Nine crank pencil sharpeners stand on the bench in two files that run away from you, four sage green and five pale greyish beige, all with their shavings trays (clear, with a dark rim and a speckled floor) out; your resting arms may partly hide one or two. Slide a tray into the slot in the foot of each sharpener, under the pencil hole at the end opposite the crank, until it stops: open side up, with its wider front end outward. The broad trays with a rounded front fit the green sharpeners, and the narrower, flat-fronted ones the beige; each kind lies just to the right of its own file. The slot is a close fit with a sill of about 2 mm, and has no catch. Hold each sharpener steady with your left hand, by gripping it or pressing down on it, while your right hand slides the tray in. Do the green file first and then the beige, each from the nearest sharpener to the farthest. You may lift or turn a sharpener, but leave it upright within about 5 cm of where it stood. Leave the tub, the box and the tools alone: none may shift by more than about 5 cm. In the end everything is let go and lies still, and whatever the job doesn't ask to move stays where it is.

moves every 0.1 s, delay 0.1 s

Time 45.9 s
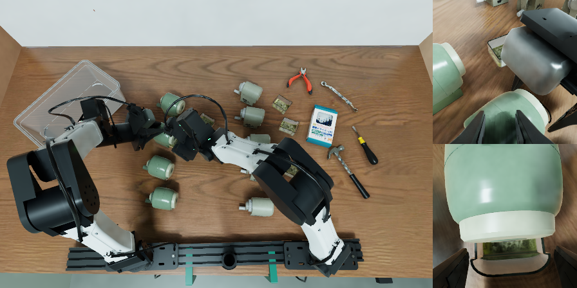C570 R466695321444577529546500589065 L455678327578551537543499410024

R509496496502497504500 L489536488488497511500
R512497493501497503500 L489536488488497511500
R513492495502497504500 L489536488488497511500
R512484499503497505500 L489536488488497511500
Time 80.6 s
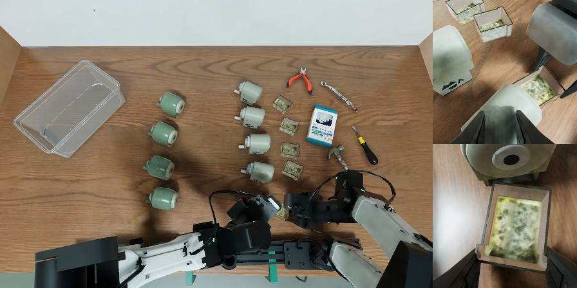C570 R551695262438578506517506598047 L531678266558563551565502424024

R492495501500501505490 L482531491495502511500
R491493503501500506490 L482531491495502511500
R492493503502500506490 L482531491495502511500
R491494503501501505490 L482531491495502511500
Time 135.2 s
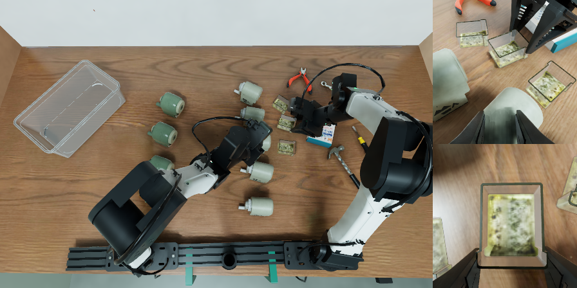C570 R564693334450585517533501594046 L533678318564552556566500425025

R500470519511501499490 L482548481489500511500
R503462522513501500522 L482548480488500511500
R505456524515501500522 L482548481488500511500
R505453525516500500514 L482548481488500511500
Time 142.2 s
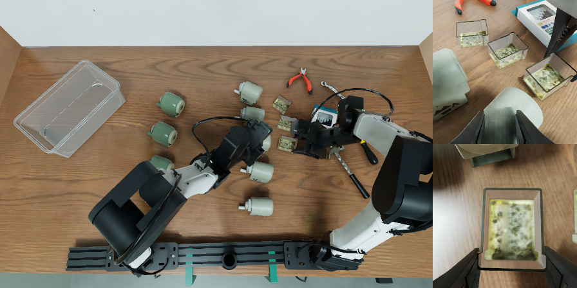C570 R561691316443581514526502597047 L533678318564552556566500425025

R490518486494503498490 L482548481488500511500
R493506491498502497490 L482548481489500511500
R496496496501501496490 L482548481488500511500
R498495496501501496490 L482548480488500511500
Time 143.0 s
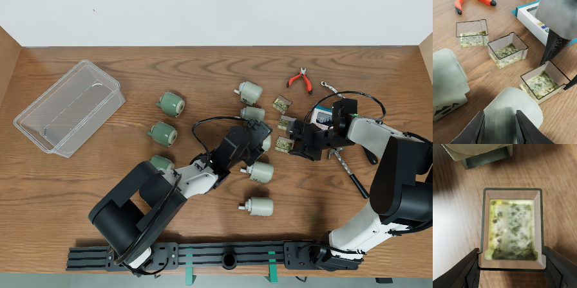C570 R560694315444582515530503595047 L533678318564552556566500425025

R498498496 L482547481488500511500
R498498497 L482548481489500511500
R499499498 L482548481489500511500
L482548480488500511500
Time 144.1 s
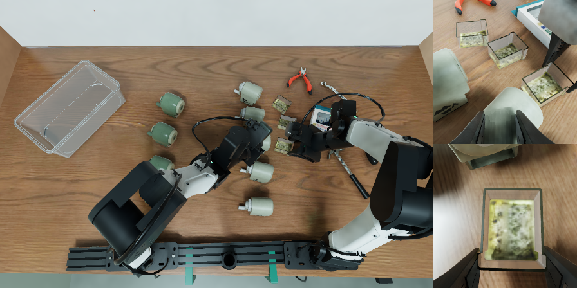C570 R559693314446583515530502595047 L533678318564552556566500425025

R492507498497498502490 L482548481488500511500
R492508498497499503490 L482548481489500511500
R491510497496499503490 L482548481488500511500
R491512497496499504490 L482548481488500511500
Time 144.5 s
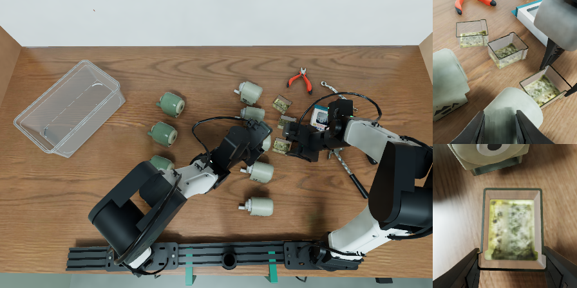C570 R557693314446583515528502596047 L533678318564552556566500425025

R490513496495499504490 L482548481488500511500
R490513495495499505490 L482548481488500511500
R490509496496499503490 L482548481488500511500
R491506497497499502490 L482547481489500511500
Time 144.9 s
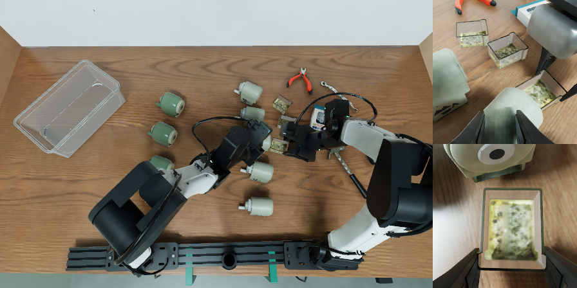C570 R555694314445582514527502596047 L533678318564552556566500425025

R493504498498500501490 L482547481489500511500
R494502500 L482548480488500511500
R495500500499501500490 L482548481488500511500
R495498500500500501490 L482548481488500511500
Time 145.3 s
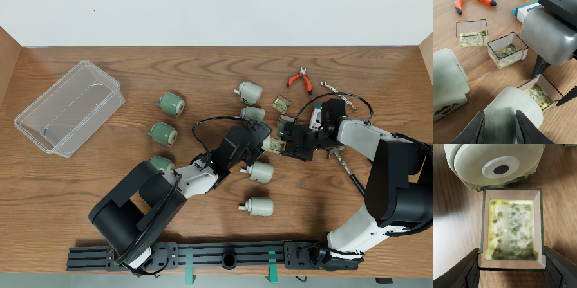C570 R553694314444582513527503596047 L533678318564552556566500425025

R495496501501500502490 L482548481488500511500
R495494502501500503490 L482547481489500511500
R493493502502500505490 L482548481488500511500
R492492503502499506490 L482548481488500511500
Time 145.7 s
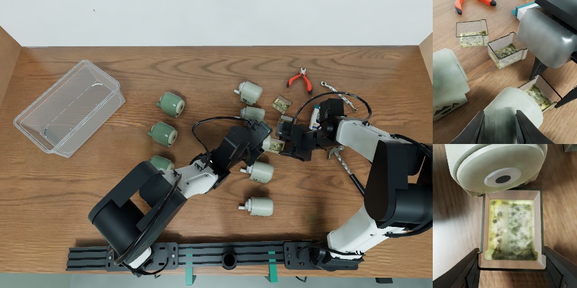C570 R552694315444582514527502596047 L533678318564552556566500425025

R491492502501499506490 L482548481488500511500
R490492502501500506490 L482548481488500511500
R489493502501499505490 L482548481489500511500
R488494502501499503490 L482548481489500511500
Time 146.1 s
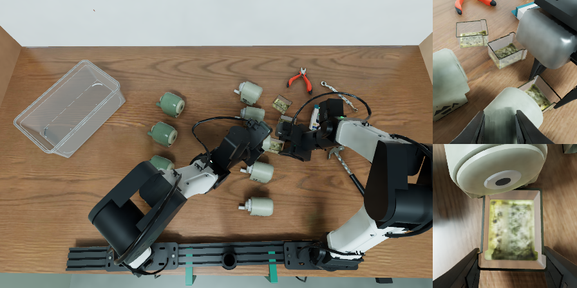C570 R551694315444582514527502596047 L533678318564552556566500425025

R490492504502497502490 L482548481488500511500
R494491506503496501490 L482548481488500511500
R497493505502496502490 L482547481489500511500
R497495504501496502490 L482547481488500511500
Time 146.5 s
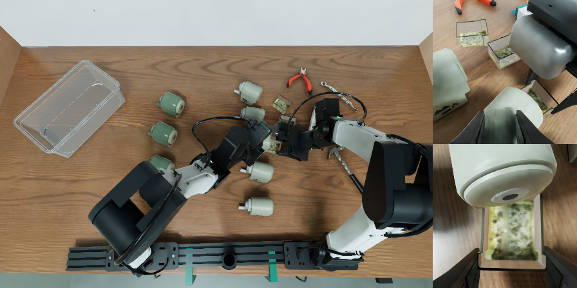C570 R549694314444582513525502597047 L533678318564552556566500425025

R497498504501496502490 L482548481488500511500
R496500504500496503490 L482548481489500511500
R496503502499496503490 L482548481488500511500
R495505501498496503490 L482548480488500511500
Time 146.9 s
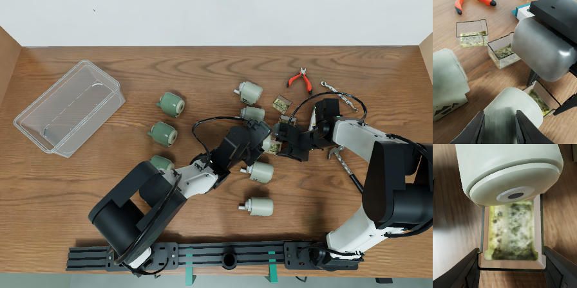C570 R549694314444582511523502597047 L533678318564552556566500425025

R495505501498496503490 L482548481488500511500
R496505501498495502490 L482548481489500511500
R496505501499494502490 L482548481489500511500
R495505501500492502490 L482548480488500511500
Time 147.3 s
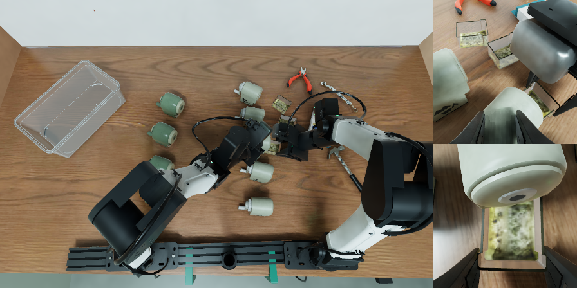C570 R549694314443582510521503598047 L533678318564552556566500425025

R494505502500490501490 L482548480488500511500
R494505503501488501490 L482548481488500511500
R493506505501486502490 L482548481488500511500
R494506506501484502490 L482548481488500511500
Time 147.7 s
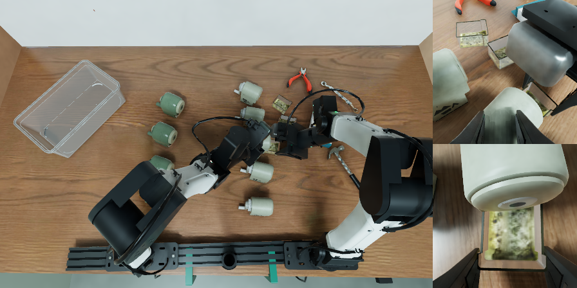C570 R548694315443582506513502599047 L533678318564552556566500425025

R495506505501487502490 L482548481489500511500
R495506506501489502490 L482548481489500511500
R495505507500491502490 L482548481488500511500
R495505507500492502490 L482548480488500511500
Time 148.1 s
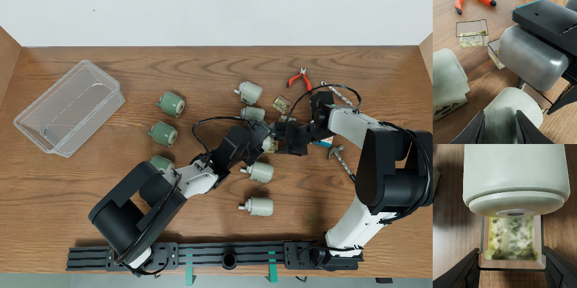C570 R547694316442581501504501600047 L533678318564552556566500425025

R494505508500495502490 L482548481488500511500
R494505509501497502490 L482548481488500511500
R493505510 L482548481489500511500
R493504509500499501514 L482548480488500511500
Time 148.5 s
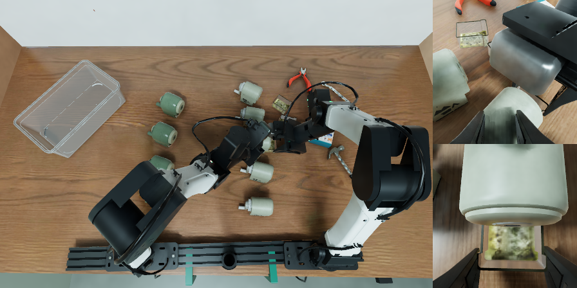C570 R545694317441581499499501600047 L533678318564552556566500425025

R492503509501499501510 L482548480488500511500
R497504507500500502506 L482548480488500511500
R501506503499501503500 L482548480488500511500
R504507501498501503500 L482547480488500511500
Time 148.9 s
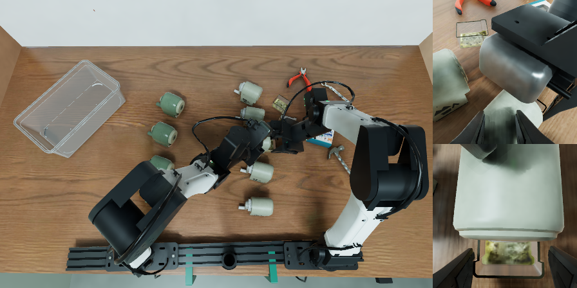C570 R544694318441581499498499600056 L533678318564552556566500425025

R506508499497501504500 L482548480488500511500
R507510496497502504500 L482547480488500511500
R508511495496502505500 L482548480488500511500
R508512492496501505500 L482547480489500511500
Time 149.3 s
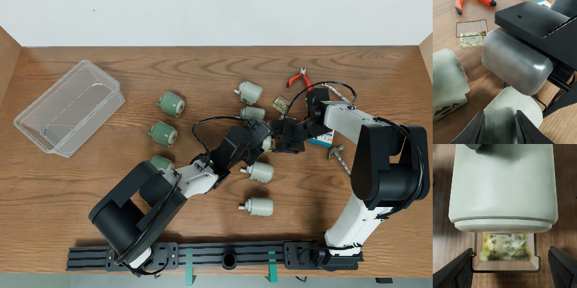C570 R545694318440580500500500600056 L533678318564552556566500425025

R507512492496501505500 L482548480488500511500
R507512491496501505500 L482548480488500511500
R507512493497501505500 L482548480488500511500
R508510495497501506500 L482548480488500511500
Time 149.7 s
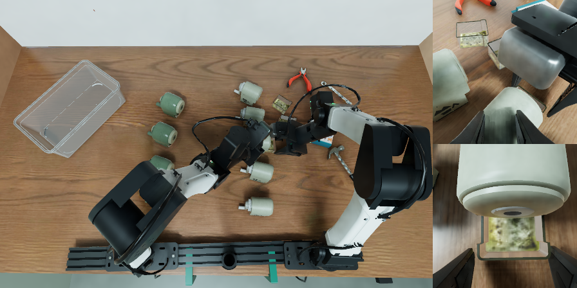C570 R547696316439579500502501600056 L533678318564552556566500425025

R509510496498502506500 L482547480488500511500
R510510496498502506500 L482548480488500511500
R509509496498501506500 L482548480488500511500
R505508497498501505476 L482548480488500511500
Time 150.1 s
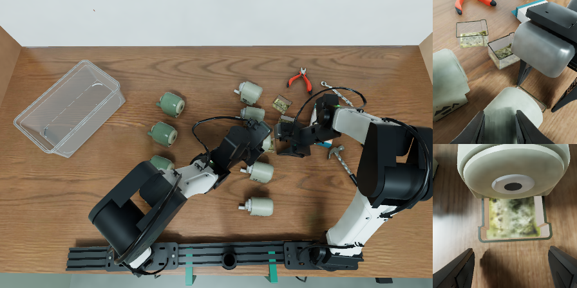C570 R550696316436577502504501600056 L533678318564552556566500425025

R502507497497501504476 L482548480488500511500
R498505497497501503489 L482548480488500511500
R496504497498501503500 L482548480488500511500
R494502498498501502500 L482548480488500511500
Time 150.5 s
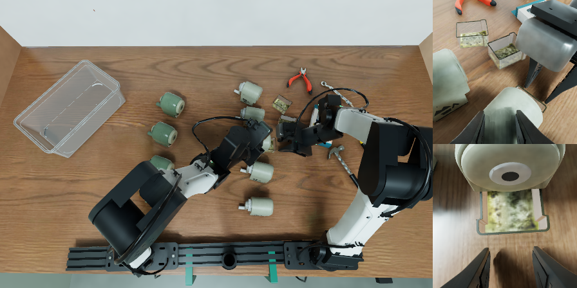C570 R551696316436576503505501600033 L533678318564552556566500425025

R493500499 L482548480488500511500
R491498500499501502500 L482548480488500511500
R490496501 L482548480488500511500
R490495501501500502500 L482547480488500511500
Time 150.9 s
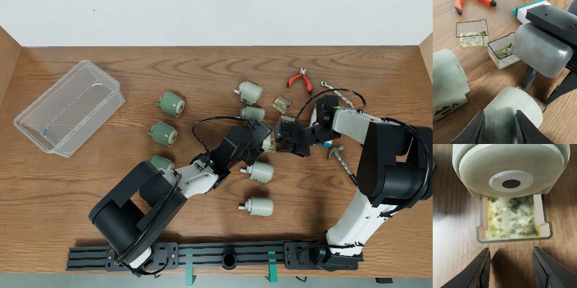C570 R549697316436577502505502600033 L533678318564552556566500425025

R491494502 L482548480488500511500
R491495501 L482548480489500511500
R491497500 L482547480488500511500
R490498500 L482548480488500511500
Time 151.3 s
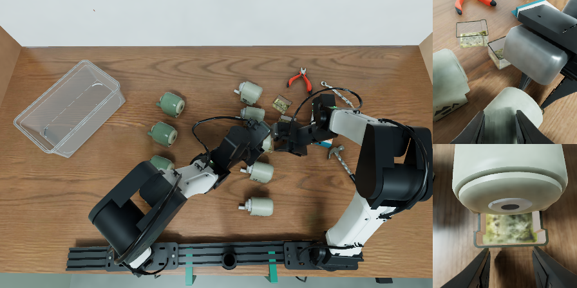C570 R547696317436577503505500600033 L533678318564552556566500425025

R489498499 L482548480488500511500
R489497500 L482548480488500511500
R490497500499501501500 L482548480488500511500
R490497500 L482548480488500511500
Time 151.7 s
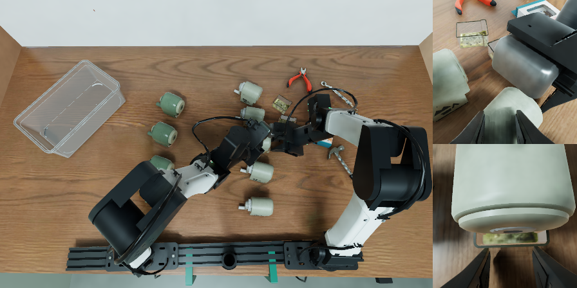C570 R544696317436577503505500600033 L533678318564552556566500425025

R490497499499500502500 L482547480488500511500
R493498499 L482547480488500511500
R493498500 L482548480488500511500
R491497499500500503500 L482548480488500511500
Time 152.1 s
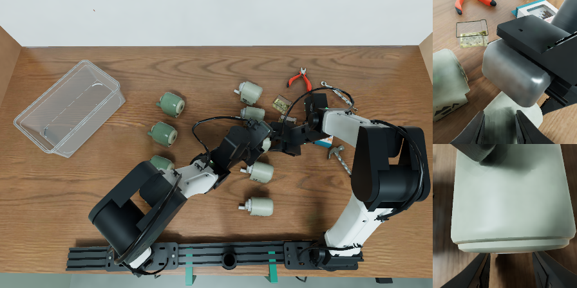C570 R542696317436577503505500600033 L533678318564552556566500425025

R489497499500499503500 L482547480488500511500
R487496498500499504500 L482548480488500511500
R485495498500498505500 L482548480488500511500
R483494498499498506500 L482548480488500511500
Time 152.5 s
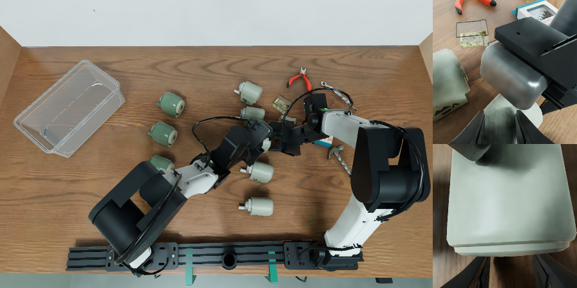C570 R542696317437578504506499600033 L533678318564552556566500425025

R481493497500497507500 L482547480489500511500
R500500500500500500500 L482548480488500511500
R500500500 L482548480488500511500
L482548480488500511500
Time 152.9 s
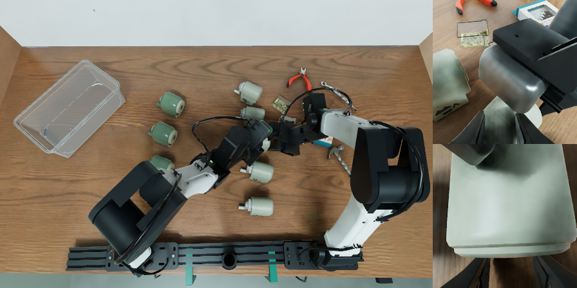C570 R542696317438578504506499600033 L532678318564552557566500425025

L482548480488500511500
R508492505501500501500 L482548480488500511500
R516485510503500501500 L482548480488500511500
R522471512503504501540 L492505498498499502500
R527457516505509501540 L502462515508498494500
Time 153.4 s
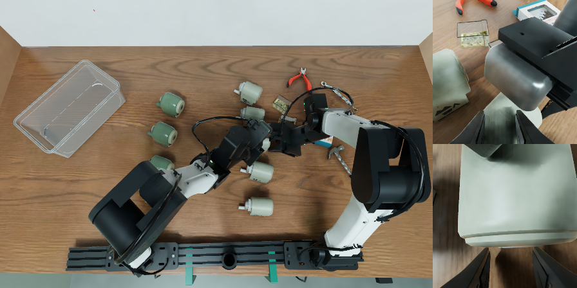C570 R544694317438578503507502600053 L532678318564552557566500425025

R531459526503512501520 L501461512507499496500
R535467535500515501500 L500459507506501498500
R537484549499516501500 L498451503505505499500
R538498556498517501500 L496442504505508499500
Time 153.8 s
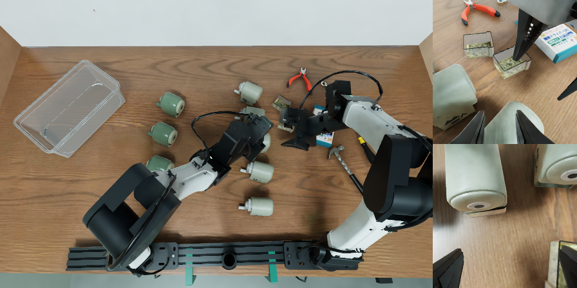C570 R555681326439578515521497598073 L532672320564552557566502425025

R533516553498514501500 L491451524505509499500
R529527545499512501500 L487465540504511499500
R517535518495507501500 L483488548504509499500
R507538497491504502500 L484507546503508499500
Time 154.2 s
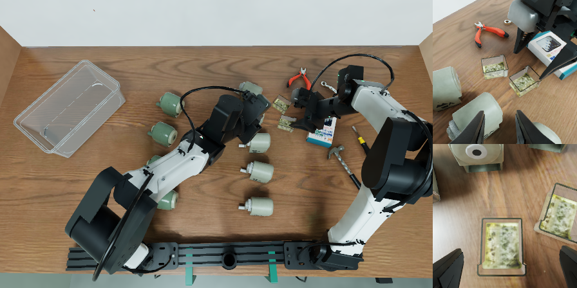C570 R563687340441578522532498595073 L527658334567548556563504422025

R503519488493502502500 L492530521497508500500
R503503487496501502500 L499538501493507501500
R504494490498501502500 L504525492494506500500
R505486493501501502500 L504512492497504499500
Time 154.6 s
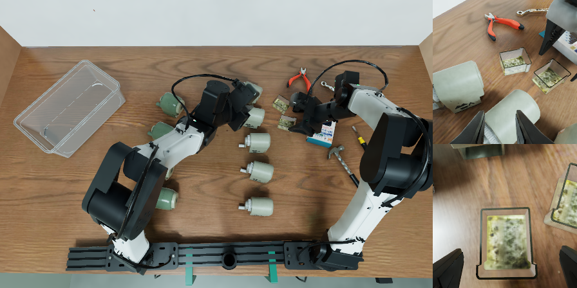C570 R562690337440578518532503595073 L524668340568552552560501420025

R505484495502501502500 L503503494
R504486496502500503500 L501503494
R503492497 L500505494
R503496498 L500505494
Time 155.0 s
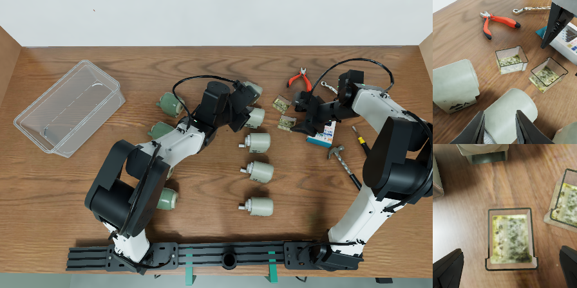C570 R563687336440578519533502594073 L525669340570551550558500419025

R503497498 L500505495
R503497498 L499505495
R504497498 L499504496
R504497498 L499503498
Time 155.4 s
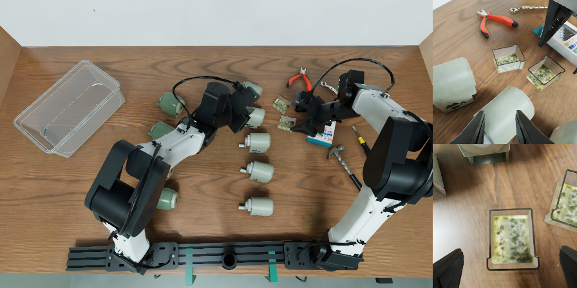C570 R563686336440577519533502594073 L525670339570551549557499418025

R503498499
hold
hold
hold
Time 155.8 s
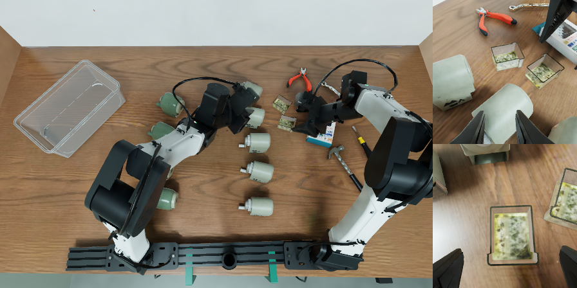C570 R563686335438576520533502594073 L525670339570552549557499418025

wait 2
R502514500498501499500 L504500504
R503529500497501498500 L509501507
R503536499496501498500 L514508511
R504542498495501498500 L518511515
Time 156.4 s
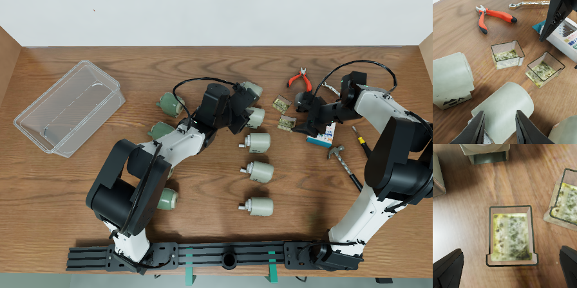C570 R563687336438576521533501595073 L525672339570553548557499418025

R503540495494501498500 L515510513
R503535494495501498500 L512509508
R502525496496501498482 L508502507
R501518496496501499482 L506498506
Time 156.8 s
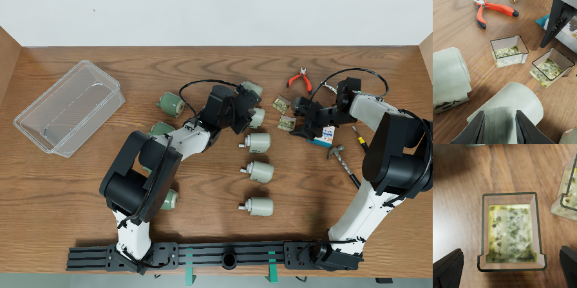C570 R564694336439576520533501595069 L528677341570553548557499418025

R501512498497501499472 L506496505
R501507498498501499481 L506496505
R501504499498501499491 L506496505
R501501499498501499491 L506496505
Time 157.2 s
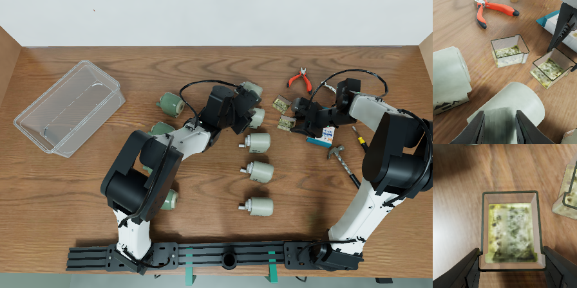C570 R564694335439576520533501594047 L528678341570553548557499418025

R497497497497503500491 L505496504
R492493497495505500490 L503496504
R488490492494511500490 L502499503
R487489490494516499490 L501502502
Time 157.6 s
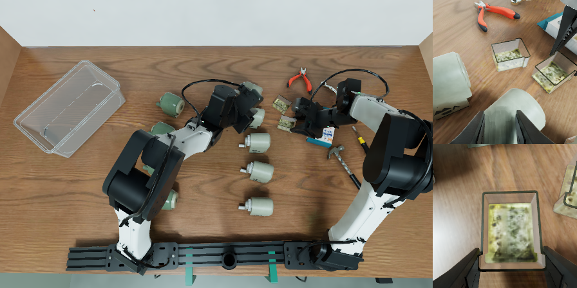C570 R563693334439576520535503594047 L529677342570552549557500418025

R481494485494517499490 L498514497497499502500
R478499484494516499490 L495524493494499504500
R480503490496510498490 L493530490492499505500
R484504498498504498490 L491538487490499506500
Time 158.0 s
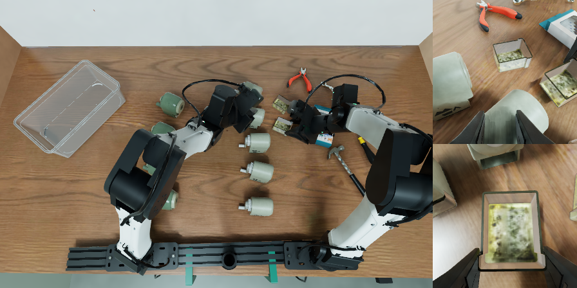C570 R557690330441576527546504588047 L529678343570552549558500419025

R491507510499502497490 L489543485489499507500
R496511516499502497490 L488549483488499508500
R498510515499502497490 L488549483488499508500
R499510513499502497490 L488548482488499508500
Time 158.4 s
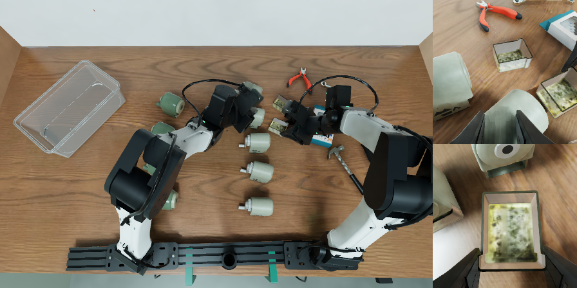C570 R555690331443577528548504588047 L529678343570552549558499419025

R499509509499502497490 L488548482488500508500
R499508509 L487548482488500509500
R498508508 L488547482489500508500
R498508508 L488547483489500508500
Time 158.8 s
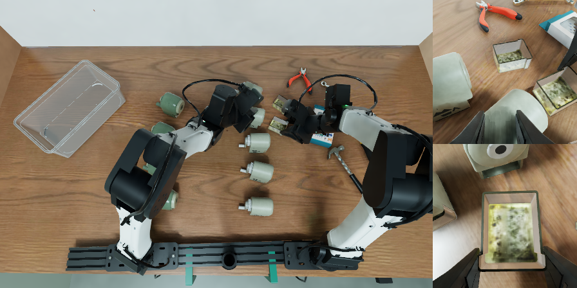C570 R555690331443577528549503587047 L529678343570552549558499419025

R499507506 L488547482489499508500
R500504504 L487548482488499508500
R501501503 L487548482488500509500
L487548482488500509500
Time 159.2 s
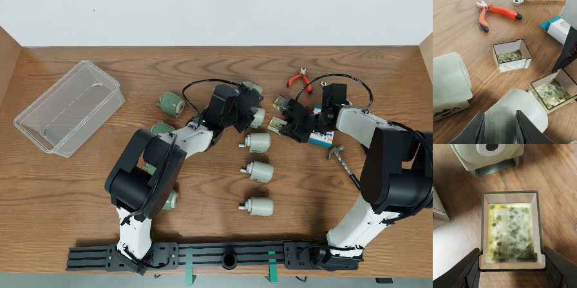C570 R554692333445579528549504587047 L529678343570552549558499419025

L488547482489500508500
L488547482489499508500
L488547482489499508500
L487548482488499509500
L487548482488500509500
R497502499 L488547482489500508500
R495504497499500501490 L488547482489500508500
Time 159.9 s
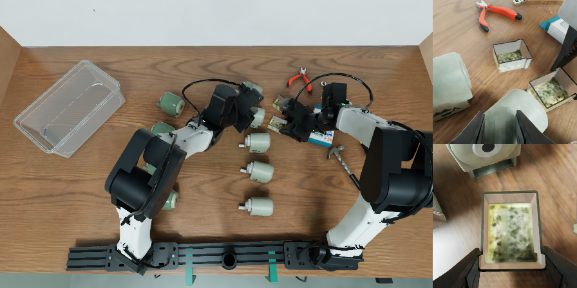C570 R554692333445579529550503587047 L529678343570552549558498419025

R494506494 L487547482489499508500
R494509492496500501490 L487547482489499508500
R494510490496500502490 L487548482488500509500
R494512488495500502490 L487548482488500509500
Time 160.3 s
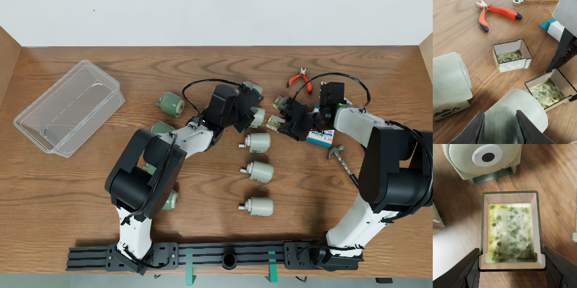C570 R553693334445578529549502587047 L529678343570552549558498419025

R493511488496500502490 L488547482489500508500
R492512486495500502490 L488547482489499508500
R492513484494500502490 L487547482489499508500
R493510487495501502490 L487548482488499509500
